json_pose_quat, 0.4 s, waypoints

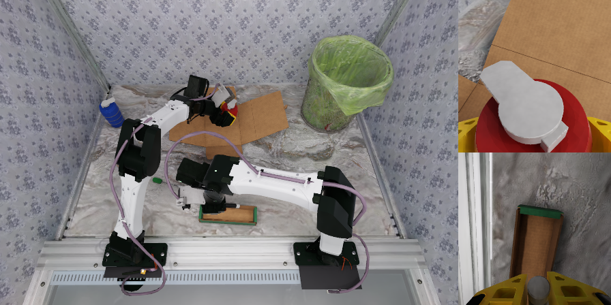R 128 59 121, 2 17 -99, 100 7 3, 13. L 515 2 96, 30 -75 -59, -91 -41 5, 70. Camera -112 -1 853, 50 0 -87, 0 -100 -1
{"right": {"position": [0.128, 0.059, 0.121], "rotation": [0.050, -0.678, -0.731, -0.067], "gripper": 0.013}, "left": {"position": [0.515, 0.002, 0.096], "rotation": [0.266, 0.754, -0.474, 0.368], "gripper": 0.070}}

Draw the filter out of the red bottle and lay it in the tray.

{"right": {"position": [0.126, 0.049, 0.098], "rotation": [-0.009, -0.714, -0.700, -0.006], "gripper": 0.000}, "left": {"position": [0.555, 0.005, 0.072], "rotation": [0.220, 0.788, -0.417, 0.395], "gripper": 0.060}}
